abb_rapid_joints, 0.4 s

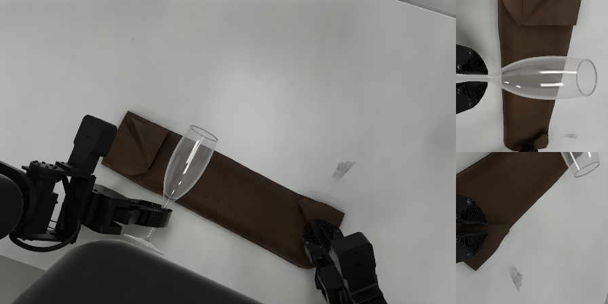R joints 28 -41 32 -111 -16 19 -4, 224 -126 36, 52 42 -74, 62 -78 0, 9. L joints 32 21 1 -120 42 68 -10, 165 129 59, 16 -58 -80, -12 -82 56, 9. Camera 144 4 966, 17 6 -98, 31 -95 0
T_ROB_R: MoveAbsJ [27.9,-41.1,32.1,-111.0,-16.1,18.8,-4.5], vmax, fine, tool0;
T_ROB_R: g_MoveTo 9.3;
T_ROB_L: MoveAbsJ [31.9,21.2,1.2,-119.9,42.4,68.3,-9.7], vmax, fine, tool0;
T_ROB_L: g_MoveTo 8.5;

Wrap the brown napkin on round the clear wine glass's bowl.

T_ROB_R: MoveAbsJ [28.7,-42.2,31.1,-110.4,-16.7,17.2,-3.9], vmax, fine, tool0;
T_ROB_R: g_MoveTo 0.0;
T_ROB_L: MoveAbsJ [31.7,22.5,0.7,-119.7,45.1,67.1,-8.2], vmax, fine, tool0;
T_ROB_L: g_MoveTo 0.0;
